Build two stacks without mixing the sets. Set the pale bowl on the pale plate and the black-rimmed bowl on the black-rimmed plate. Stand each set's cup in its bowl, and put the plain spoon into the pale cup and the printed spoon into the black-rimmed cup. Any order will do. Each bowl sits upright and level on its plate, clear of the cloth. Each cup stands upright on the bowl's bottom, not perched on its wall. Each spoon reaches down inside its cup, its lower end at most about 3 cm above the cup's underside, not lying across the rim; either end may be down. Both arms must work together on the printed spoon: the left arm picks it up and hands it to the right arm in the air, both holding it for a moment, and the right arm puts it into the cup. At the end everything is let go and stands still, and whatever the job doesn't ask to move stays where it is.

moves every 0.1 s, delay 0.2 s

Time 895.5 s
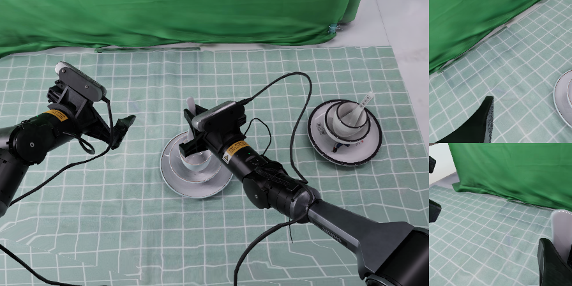C564 R489669351441525577581511558014 L453660349536562570581517444098

R498501499 L499506500
R498502498 L499506500
R498503498 L499506500
R498503498 L499506500
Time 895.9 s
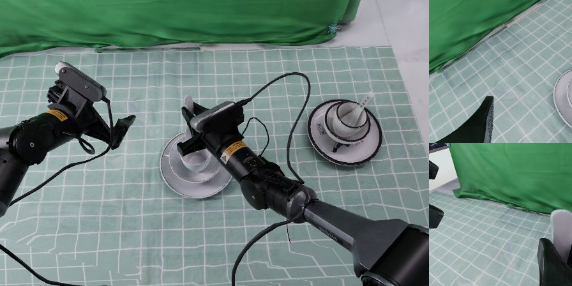C564 R488668351441523578581511558014 L453660349535562570581517444098

R498503499 L500505500
R499503499 L500504500
R499502498 L500504500
R499502498 L500504500
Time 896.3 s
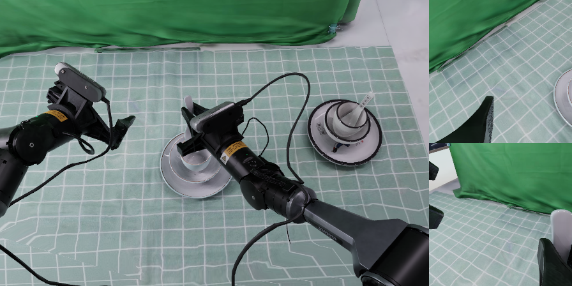C564 R488669351441523578581511558014 L452661348535563569581517444098

R499502498 L500504500
R499502499 L500504500
R498501499 L500504500
R498501499 L500503500
R498501499 L500503500
R498501499 L501503500
R498501499 L501503500
R499501499 L501503500
L500503500
L500503500
L500502501
R500502499 L501502501
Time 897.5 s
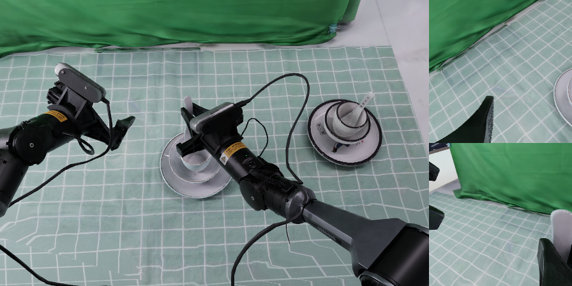C564 R488669351441522578581511558014 L452661348535563569581517444098

L501502500
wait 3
R501515501
R502530503
R502531503
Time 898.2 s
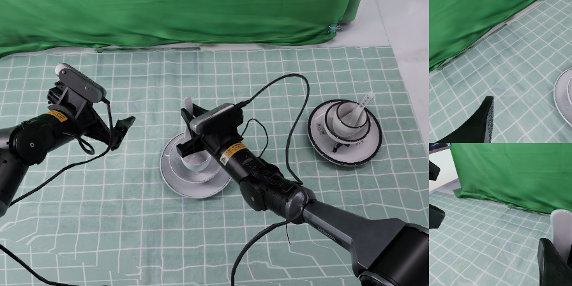C564 R488670351441522578580511558014 L452661348535563569581517444098

R502534503
R504535505
R504530505
R504524504
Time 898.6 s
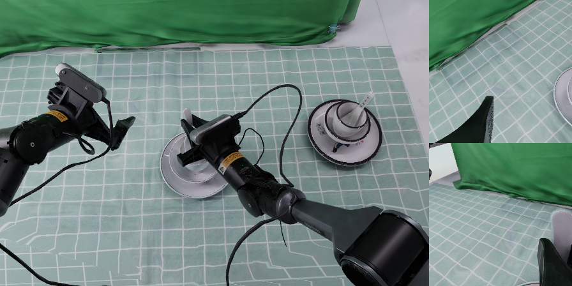C564 R487683351440523577580511559014 L452662348535563569581516444098

R503518503
R503512503
R504508503
R504504503
